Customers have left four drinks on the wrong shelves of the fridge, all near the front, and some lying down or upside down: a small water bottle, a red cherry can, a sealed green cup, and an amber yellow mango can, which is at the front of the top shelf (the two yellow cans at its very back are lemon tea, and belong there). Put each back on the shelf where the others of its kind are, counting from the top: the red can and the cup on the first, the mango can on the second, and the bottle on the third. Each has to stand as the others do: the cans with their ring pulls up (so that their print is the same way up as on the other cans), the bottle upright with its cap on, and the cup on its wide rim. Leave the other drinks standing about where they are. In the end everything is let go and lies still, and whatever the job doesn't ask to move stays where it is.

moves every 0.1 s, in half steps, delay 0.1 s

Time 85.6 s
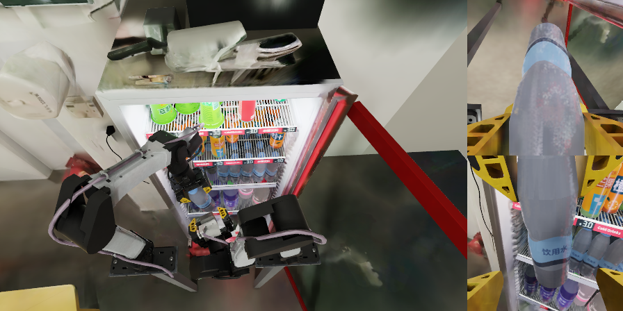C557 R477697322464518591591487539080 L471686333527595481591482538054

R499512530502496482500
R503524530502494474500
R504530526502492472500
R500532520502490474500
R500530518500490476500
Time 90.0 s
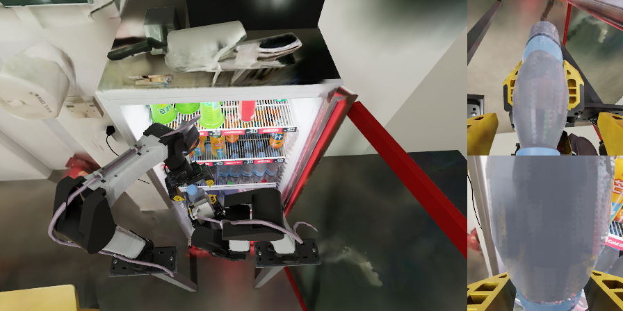C557 R473700336463522590589481541054 L470678335528594482590481540085

R516548552475518516490 L449462510540526507500
R510552551470516520490 L443476505545530512500
R502548548466516521490 L442488503545530514500
R498548548464514523490 L438500501543530518500
R496548548464516523490 L438510501542530520500
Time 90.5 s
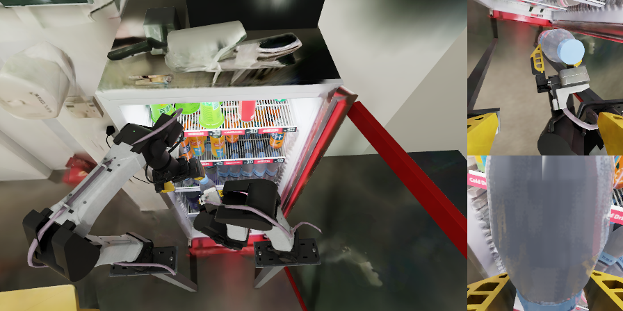C557 R480712346475539589594486532054 L464667336530595505593470521085

R496552548466516521490 L438512501542530522500
R494556548468516519490 L438512499540530521500
R490560545477516516490 L440510501540530521500
R490562545481516512490 L442510501540530521500
R488562541489516511490 L444512501540532521500
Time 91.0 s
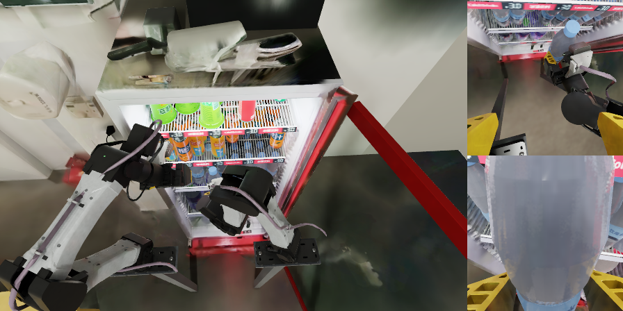C557 R484726355483557581597497522054 L455662336529591531595471496085

R488556541497516510490 L446512499540532521500
R487546535503516508490 L450514500538532521500
R487540533507516507490 L458514498534534521500
R489530529511516507490 L468516497531534519500
R493522530516518505490 L476516498525532516500
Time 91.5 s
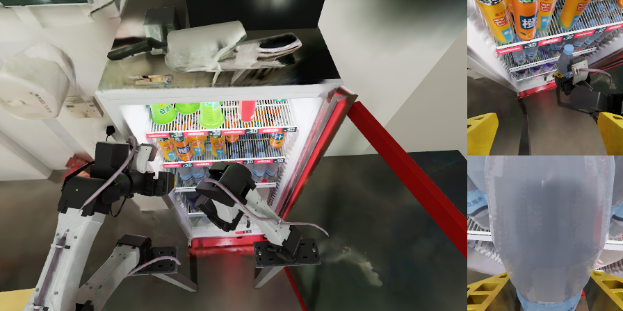C557 R483740359488561578599499516054 L444658337528579555596483476085

R498514528518518504490 L482520496519530512500
R500510526518516502490 L486518499517528509500
R498504522516516501490 L490520499517526509500
R500502520516514501490 L494518499515526507500
R500500520516514503490 L494518498515524507500
